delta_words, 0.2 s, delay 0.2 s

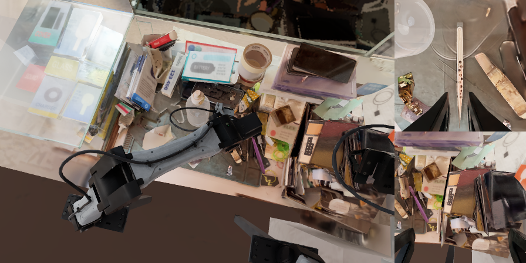R 373 443 51, 12 87 49, 98 -3 -19, 98. L 59 706 154, -4 97 23, 98 8 -20, 22. Camera 776, 0 97 25, 100 0 0

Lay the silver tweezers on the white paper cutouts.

L left 2 down 9 near 1 tipnear 1 cw 1 tipleft 1 close 1
